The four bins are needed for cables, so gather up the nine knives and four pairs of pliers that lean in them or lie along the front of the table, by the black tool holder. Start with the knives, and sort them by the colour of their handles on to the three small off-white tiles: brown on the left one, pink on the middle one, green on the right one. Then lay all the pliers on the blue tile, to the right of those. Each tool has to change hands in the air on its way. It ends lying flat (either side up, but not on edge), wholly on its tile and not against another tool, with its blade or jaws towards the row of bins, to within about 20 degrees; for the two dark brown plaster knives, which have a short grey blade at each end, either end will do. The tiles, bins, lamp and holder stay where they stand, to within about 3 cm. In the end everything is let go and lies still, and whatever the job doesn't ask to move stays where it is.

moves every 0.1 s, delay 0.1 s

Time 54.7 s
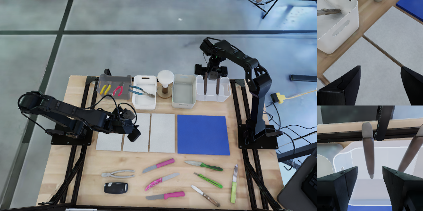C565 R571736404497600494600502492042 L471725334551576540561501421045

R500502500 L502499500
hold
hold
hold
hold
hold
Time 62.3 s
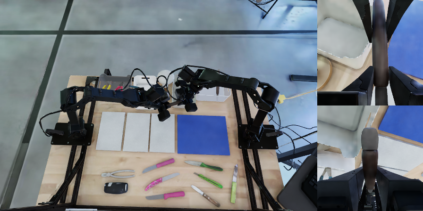C565 R525728360454587486530500405019 L515726358569569520529500404018

L500500500500500500484
L499501500500500500484
R499500500499500500527
R499500500499500500527
R500500499500500500523
R501501500500500500505
hold
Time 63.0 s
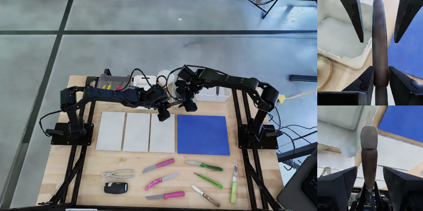C565 R525728360454587485530499405044 L515726358569569520529500404018

hold
hold
R506490502
R512479503
R515475507501498499500 L491500490500494500490
R517478508502496498500 L482499480499489500490
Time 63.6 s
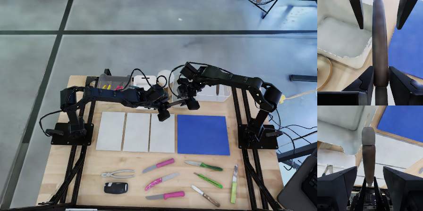C565 R528723361454587485530499405044 L514726357569569521529500404018

R522487512504491498500 L474503477499486501490
R525494515505488497500 L471504482499486500490
R526500517505486496500 L468506485499486500490
R526500517505486497500 L468505485499486500490
R527502517505486496500 L469506486499486500490
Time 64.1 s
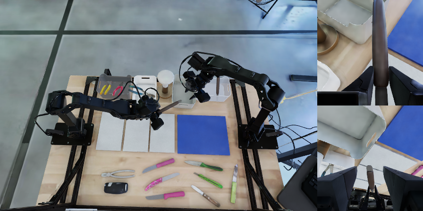C565 R539718368461590483546503411044 L501727348562570536550500413018

R526501517505486496500 L468506486499486500490
R526502518505487496500 L468506486499486500490
R526502519505486497500 L468507487499486500490
R526503518505486497500 L468507487499486500490
R526504518505486496500 L467508488499486500490
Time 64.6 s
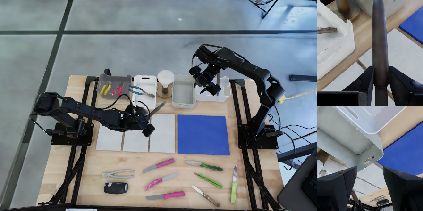C565 R552719376470594482567507426044 L485729341552570550569500428018

R526504518505486496500 L467507488499486500490
R527505518505486496500 L467508488499487501490
R526505518505486496500 L468508488500487500490
R526506517505486496500 L468508488500487500490
R526506517505486496500 L467509489499486500490
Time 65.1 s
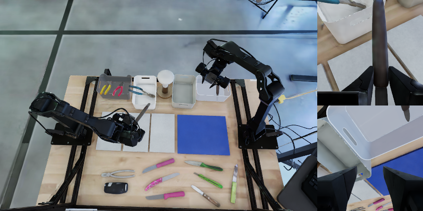C565 R566721385480596483583508445044 L468732335539570560584500446018

R526507518505487496500 L467509488499487501490
R525508518505486496500 L467510489500487501490
R525509518505486496500 L467510489500487501490
R525511518504486496500 L467511490500486500490
R524512517504486496500 L467511490500486501490
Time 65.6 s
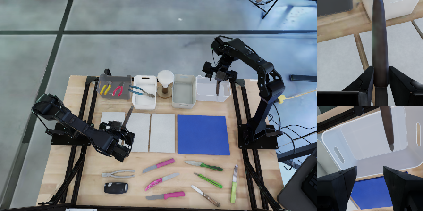C565 R579725394489599487594506467044 L452736330523570568595500467018

R514508510503492498500 L480507493500492501490
R512508508503493498500 L483507494499494500490
R512510509503492498500 L482508494499493500490
R514511509503491497500 L481509494500492500490
R509507505501495498500 L489505496500495500490
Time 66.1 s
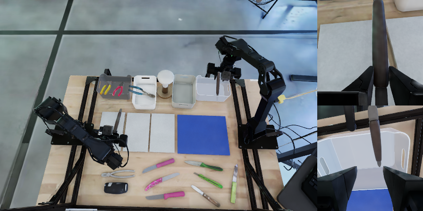C565 R587729399494599492598504483044 L441740326513570570599500483018

R504507503501496499500 L492506498500496501490
R504508504502496499500 L492507498500496501490
R504509503502495499500 L492508498500495500490
R503507503501496499500 L494506498500496500490
R502506501501497499500 L496505498
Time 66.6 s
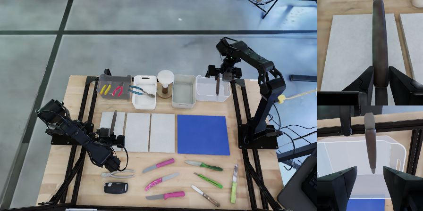C565 R589733401496600494600503491044 L437743325507570571600500491018

R502506501 L496504499500498500490
R503505501500498499500 L496504499
R502504501 L496504499500498500490
R502504502501498499500 L496503499501498500490
R501504501 L497502499
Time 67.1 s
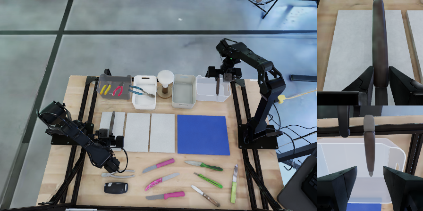C565 R590735401498600494600502494044 L435745325504570571600500494018

R501502501
hold
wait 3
R500510500 L500509500499499500490
R500520500 L500517500
R500524499500499500500 L499518500
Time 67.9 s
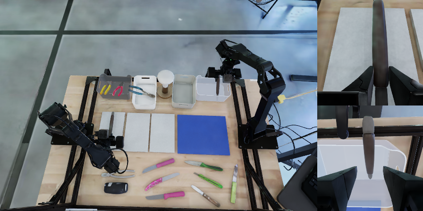C565 R590738401498600495600502495044 L434747324503570572600500496018

R499520500 L500516500
R500515500 L500511500
R499510500 L500508500
R499506500 L500504500
R500504500 L500503500
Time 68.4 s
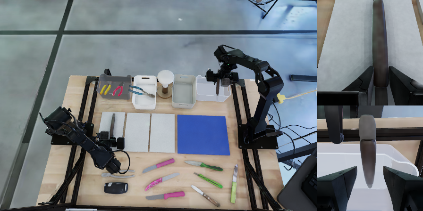C565 R590746401498600495600502496044 L434753324503570571600500496018

R501502500500500500460 L500501500500500500514
R501501500500500500460 L501500500500500500509
R500500499500500500469 L500500500500500500507
R500500500500500500482
R500500500500500500482
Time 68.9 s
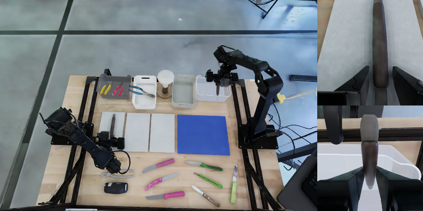C565 R590747401498600495600502496019 L434754325503570571600500496026

R500500500500500500482
R500481503 L501484500500500500519
R500462507 L501469500500501500519
R501457508 L509472499500503500511
R501461507 L516483500500505500500
R500470506 L517490499500504500500
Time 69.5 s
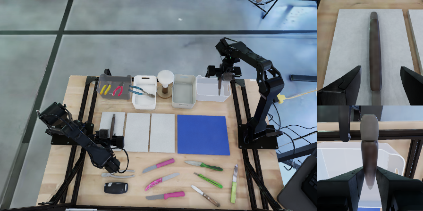C565 R590734404498600495600502496019 L436745324504570571600500493044

R496474498499501500490 L520491499500505500500
R492475492498503501490 L526490499500506499500
R485485482496505502490 L529491499500507499500
R481497475494507502490 L529491499500507500500
R478504472494508502490 L529492498501507500500
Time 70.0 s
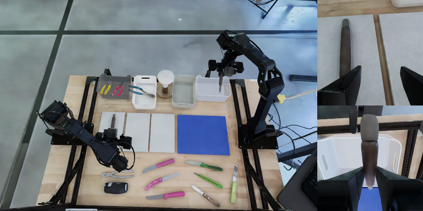C565 R586723400497600492600503491019 L448741324512570570599500483044

R479504472494508503490 L529492499501507500500
R479506472494507503490 L529492499501506500500
R479506472494507502490 L530492499500506500500
R479506472494508502490 L530493499500507499500
R479506473494508503490 L530493499500507499500
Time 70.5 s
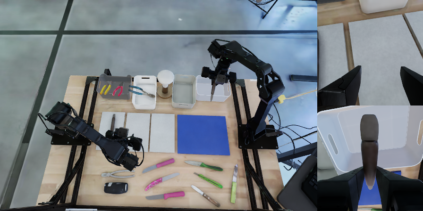C565 R575725386492598482597504478019 L462737323520570568596500472044

R479506473494508503490 L530493499500507499500
R479506473495507502490 L531493498500506499500
R479507472495507502490 L530494499501506500500
R478507473494507503490 L530493499501507499500
R479507473494508503490 L529494499501507500500
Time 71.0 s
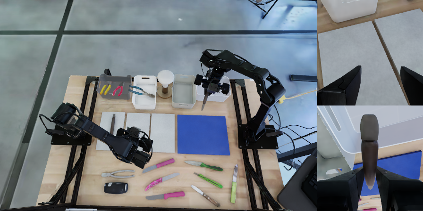C565 R565729373485596475594505465019 L477734322528570566592500461044

R479506473494507502490 L529494499500507500500
R479507473494507502490 L530494499500507500500
R479507473494507503490 L530494500500507499500
R479507473494508503490 L529495499501507500500
R479507473494508502490 L530495499500506500500
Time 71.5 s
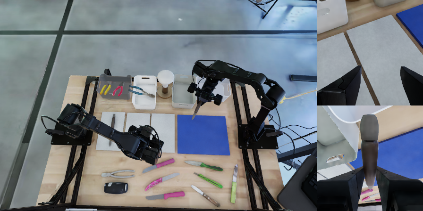C565 R554732359478592468588505453019 L492732322536570562587500450044

R479507473494507502490 L530494499500506500500
R479507473494507502490 L530494500500507500500
R479507473495507503490 L529496500501507500500
R479507473494508502490 L530495500500507499500
R480506475494507502490 L527496500500506500500
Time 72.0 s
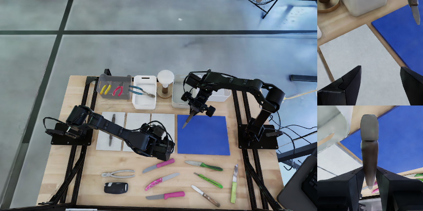C565 R543736346470588463581503442019 L507730321543570557580500440044

R484505479495506502490 L523496500500505500500
R487504483497504502490 L519498501501504500500
R493503490498502500490 L511499499
R494502493498502500490 L509500500500502500500
R493502492498503501490 L509500500
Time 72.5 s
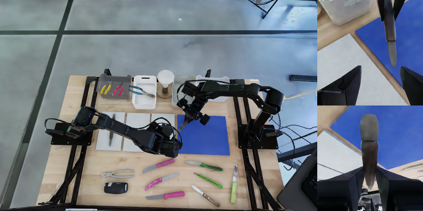C565 R537738338466585460576501436019 L516729321547570554576500435044

R494502491498503501490 L509501501500502499500
R495502493 L508500501
R496501495499501501490 L506500500500502500500
R496501495 L505500500
R497502496499501500490 L505500501
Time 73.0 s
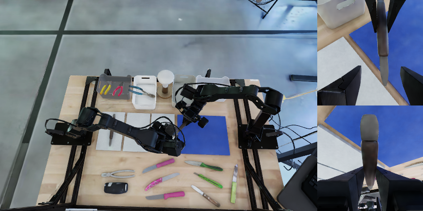C565 R534739334463584460574500433019 L519729322549570553574500433044

R497501496499501500490 L505501500500501500500
R497501496499501500490 L505500500
R497501496 L504499500
R498500498 L502499500
R500500499
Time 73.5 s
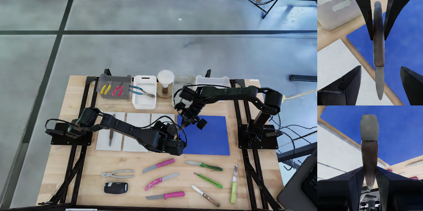C565 R533739333462583459574500432019 L521729322549570552573499432044

hold
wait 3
L506508505501500499500
L511514510502500498500
L512517512503499498500
L510514511503499498500
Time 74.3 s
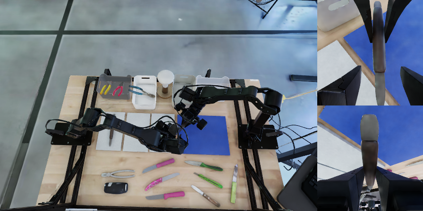C565 R533739332463583459573500432019 L524733324550568553573499432044

L507509508
L505506505
L502503503
L501500501
L501500500500500500460
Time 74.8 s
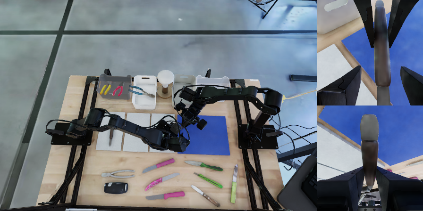C565 R533739332463583459573500432019 L526737327551566555574500432044

L501499500500500500460
L501499500500500500469
L500500500500500500484
L500499500500500500484
L500500500500500500484
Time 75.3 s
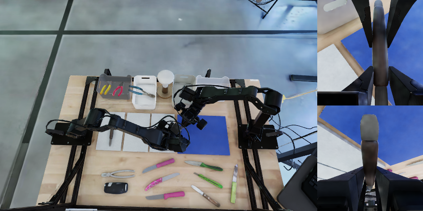C565 R533739332462583459573500432019 L527737327551567555574500432018

R500500500499501500527
R500500501500501500527
R500500500500500500522
R500501500500500500505
hold
hold
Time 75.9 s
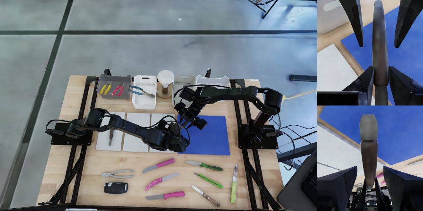C565 R533739332462583459573499432044 L527737327551567555574500432018

hold
R506488506
R511477511
R513476504500496500500 L488501499500497500490
R514483492499491500500 L476503497500494500490
R511492478498486500500 L470503496500493500490
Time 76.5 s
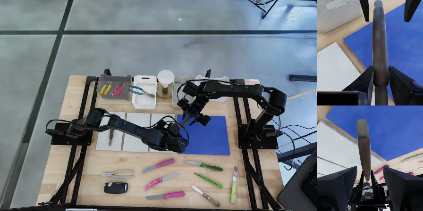C565 R537732334464583457575499434044 L524738327549567556575500434018

R510499470498484500500 L470502497500493500490
R510503466498482500500 L470501498500493500490
R510505465498482500500 L470502499500493500490
R510504465498482500500 L471502499500493500490
R510505466498483499500 L471502498500493499490
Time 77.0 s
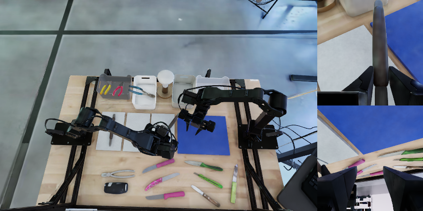C565 R542731319477581446591497458044 L509739326542566562583501444018

R510505466498483499500 L470502499500492499490
R509505466498482500500 L470502499500492500490
R509505466497482500500 L470501499500493500490
R509505467497483500500 L470502499500493500490
R509505467498483500500 L470503500501493500490
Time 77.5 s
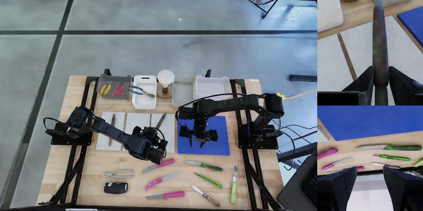C565 R546734301496578438599495487044 L493739325534566567589501455018

R509505467498482500500 L470502500500493500490
R508505467498482500500 L471502498500493499490
R509506466498482499500 L471502498500493499490
R509506467498483500500 L470504499500493500490
R509506467498483500500 L469503500501493501490
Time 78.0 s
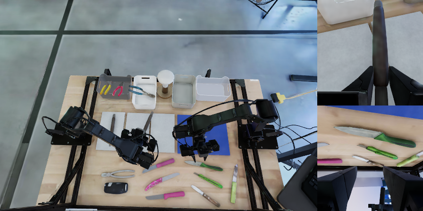C565 R551737285515576437598495518044 L479740324526565572594500466018

R509506467498482500500 L469503500501493501490
R508506467498482499500 L470503499500493500490
R508506467497482500500 L470503499500493499490
R508506467497483500500 L470504499500493500490
R509506467498483500500 L470504499500492500490
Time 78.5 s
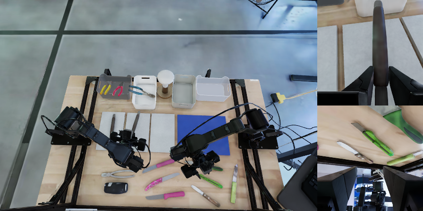C565 R555740268534573441588497547044 L464741324517564575597501478018

R508507467498483500500 L470504499500493500490
R504504480499489500500 L482502500500496500490
R504504484499490500500 L484502500500496500490
R504505483499490500500 L483503500500496500490
R505506480498489500500 L482503499500495500490
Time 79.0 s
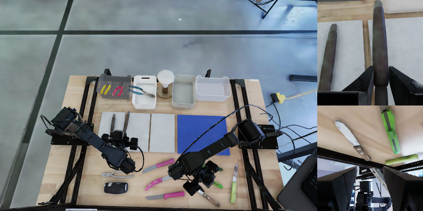C565 R558743256547571448575498566044 L452743324509564577599501487018

R503504488499494500500 L490502499500497499490
R502504492500495500500 L492502500500498499490
R502505491499494500500 L491503500500498500490
R501505491499495500500 L492503500
R501504493499496500500 L494503500500498500490
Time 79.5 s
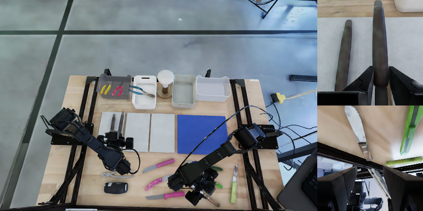C565 R560745249554570453566499575044 L447744324506563577600500492018

R501503494500497501500 L495502500
R501503495500497500500 L496502499
R501502495500497500500 L495502500500499500490
R501502496500497500500 L495501500
R500502496499497500500 L496501500500498500490
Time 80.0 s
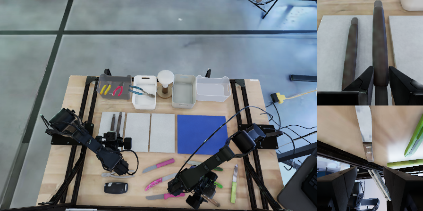C565 R560747247556570456562500578044 L444745324504563577600501494018

R501503497 L497501500
hold
hold
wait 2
R499508500 L500508500
R499516500 L501516499
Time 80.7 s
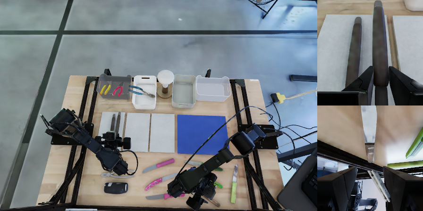C565 R561748246557570457560500580044 L443746324503563577600501495018

R500518500 L500518500
R500516500 L500516500
R499510500 L500512500
R500507500 L501508500
R500504500 L500504500
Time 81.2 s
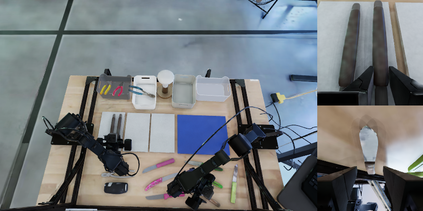C565 R560755246557570456560500580044 L443753324503563577600500495018

R500503500 L500502501
R500501500500499500460 L500501501500499500514
R500500500500499500460 L500500500500499500509
R500500500500500501468 L500500500500500500507
R500500500500500501486
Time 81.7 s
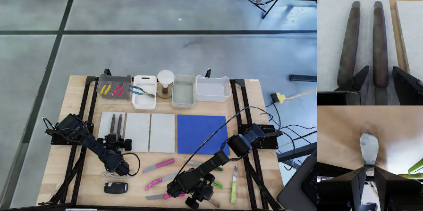C565 R561756246558569457560501580014 L443754324503563577600500496026

R500501500501500500487
R500500500501500500487
R500485503 L500492500
R501471507 L500485500
R500469507 L500485499
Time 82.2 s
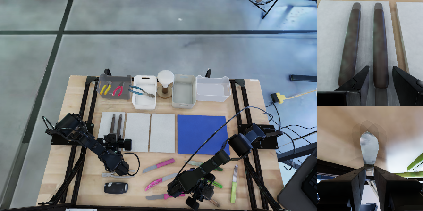C565 R561753247557570457560500580014 L443752324503563577600500496026

R489477509499508500490 L501484499500502500519
R478483513500515500490 L502482498499504499519
R471488516500519500490 L502484495499507500512
R469492516500519500490 L503487491499509500500
R469494516499519500490 L505489489499510500500
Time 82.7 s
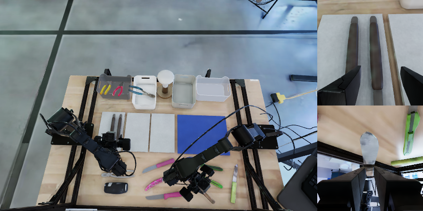C565 R552743253548570447574500567014 L444744323508564576599500489045

R468495517499519500490 L506490489499510500500
R468495517500519500490 L505491488500510501500
R468496517500520500490 L505491488500509501500
R468496517500520500490 L505492488499509500500
R467496517500519500490 L506492487499510500500
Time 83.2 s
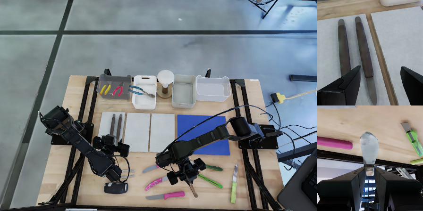C565 R536741261527570434592500538014 L446740317520565573596501472045

R467495517500519500490 L505492487499510500500
R468496517499519500490 L506492487499510500500
R468496518499519501490 L506493487499510500500
R468496518500519500490 L506493487500510500500
R467497518500520500490 L506493486500509500500
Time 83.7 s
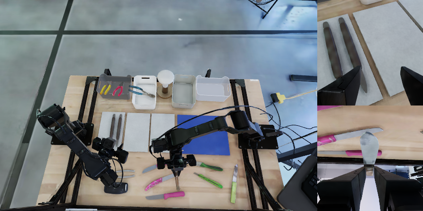C565 R520740270504570428600500506014 L449736310532567567590501456045

R467496518500520500490 L506493486499509500500
R468497518500519500490 L506494487499509500500
R468496518500519500490 L507494487499510500500
R467496518499519500490 L507494486499510500500
R467497519500520500490 L507493486499510500500
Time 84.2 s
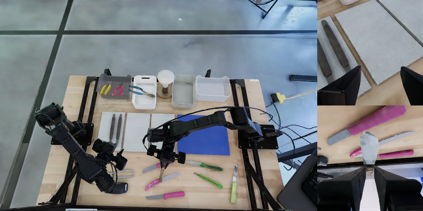C565 R504738279481570431596500472014 L452733304542568560581501441045

R467497519500519500490 L506494486499510500500
R468497519500519500490 L506494487500510500500
R468497518500519501490 L507494486499510500500
R467497519499520500490 L508494486499509500500
R470497517499518500490 L508496487499508500500
